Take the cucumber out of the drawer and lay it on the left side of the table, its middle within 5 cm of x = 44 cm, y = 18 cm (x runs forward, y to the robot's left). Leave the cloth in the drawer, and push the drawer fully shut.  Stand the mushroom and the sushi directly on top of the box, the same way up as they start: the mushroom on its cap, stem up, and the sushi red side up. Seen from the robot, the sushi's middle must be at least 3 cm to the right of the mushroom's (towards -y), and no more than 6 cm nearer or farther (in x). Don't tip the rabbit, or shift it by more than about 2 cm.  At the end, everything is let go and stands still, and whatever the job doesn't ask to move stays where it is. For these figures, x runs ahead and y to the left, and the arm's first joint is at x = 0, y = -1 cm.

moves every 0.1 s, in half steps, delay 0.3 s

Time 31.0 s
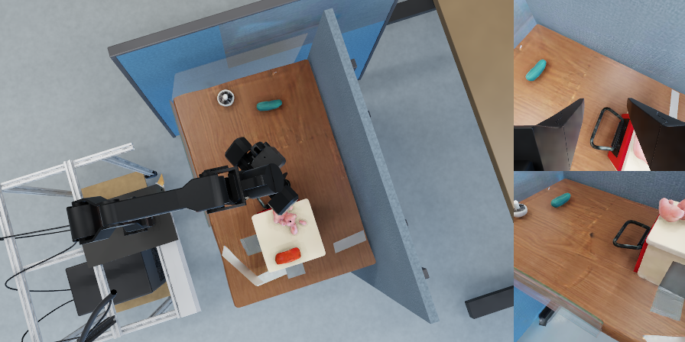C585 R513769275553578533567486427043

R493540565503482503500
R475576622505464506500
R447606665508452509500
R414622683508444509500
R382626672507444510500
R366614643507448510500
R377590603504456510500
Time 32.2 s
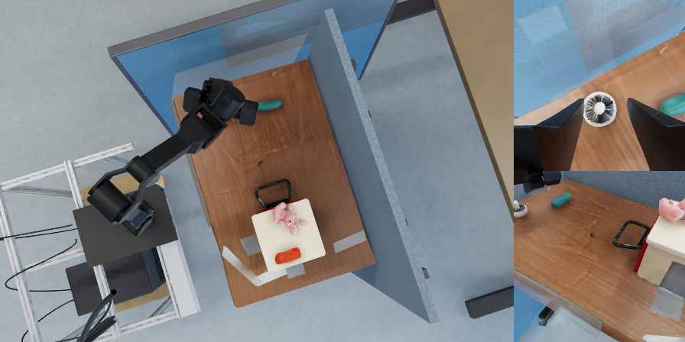C585 R480808327514578561598499479043

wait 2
R499504501500500500488
R497508500500500500488
R497510500
R499510499500500500505
R500510500
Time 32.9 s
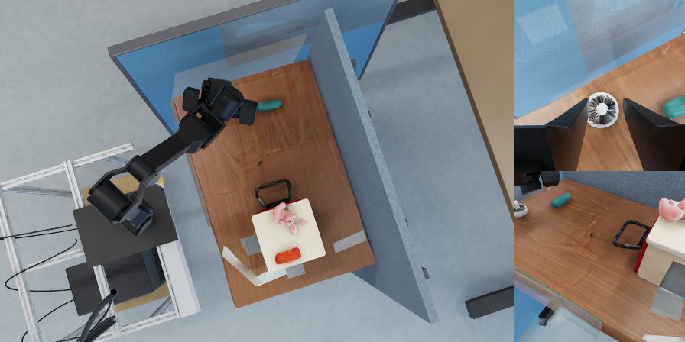C585 R480808327514578561598499479031

R499512499
R499510499
R499508499
R500508500
R500510500
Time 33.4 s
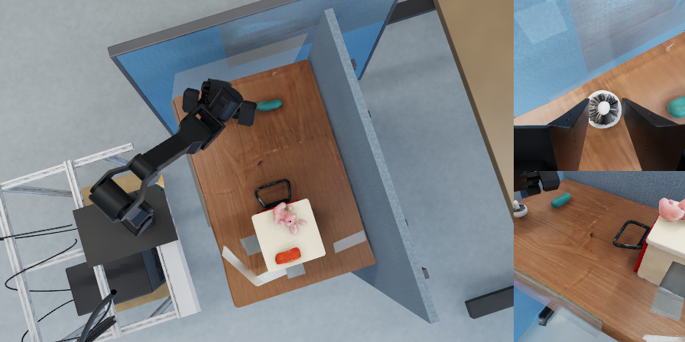C585 R479811327514578562598499479032

R500510500
R500510500
R499510499
R499506499
hold
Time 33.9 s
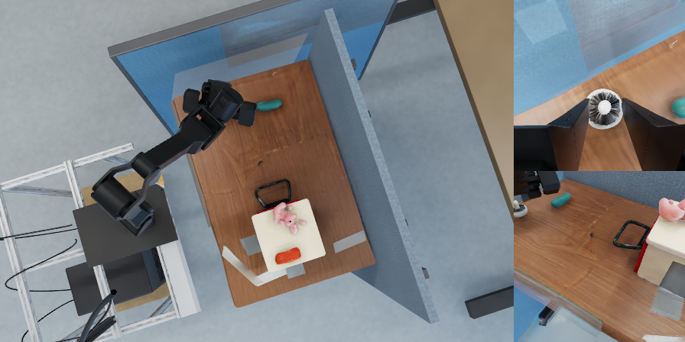C585 R479813328514578562598499479032

hold
hold
hold
R500502500499500501475
R500500500500500500475
R501500501500500500488
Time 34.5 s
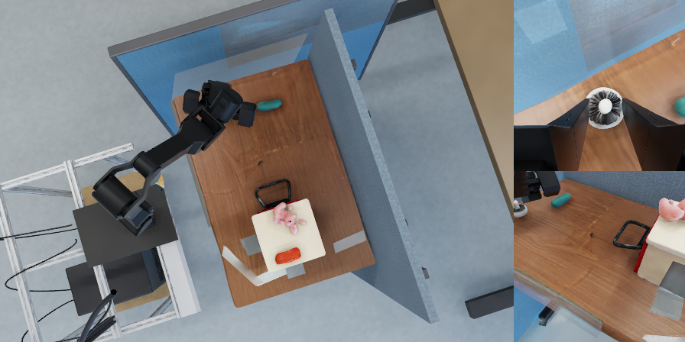C585 R479814327514578561598499479032

hold
hold
hold
R499488499
R499476499
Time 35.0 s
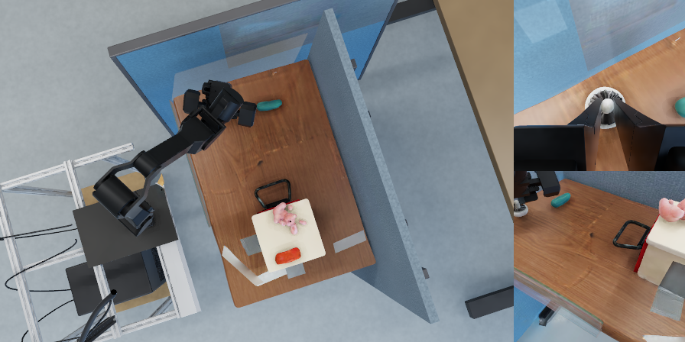C585 R479814327514578561598499479010

R500468500
R501476501
R501488501
hold
hold
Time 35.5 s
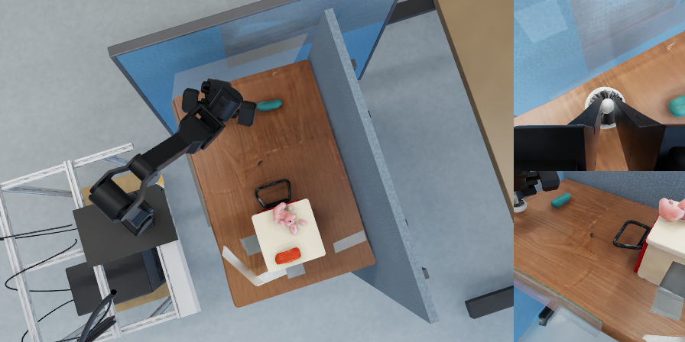C585 R479810327514578561598499479010

hold
R509494495500502500500
R532484475501514499500
R564468445501530499500
R589454416501544499500
R601440388501556499500
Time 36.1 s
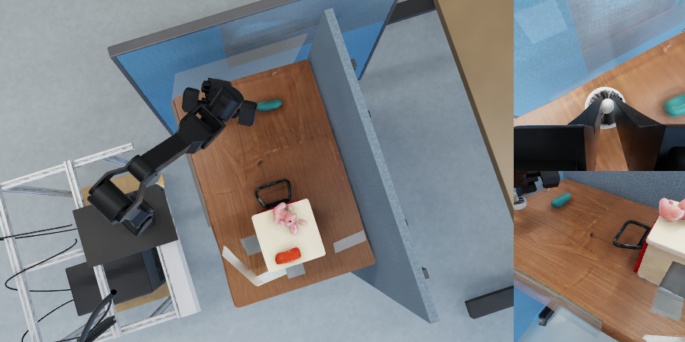C585 R481808326515578561597499477010

R602430360503564497500
R592426336503570497500
R576424321503574497500
R553422312503574497500
R528426314504572496500
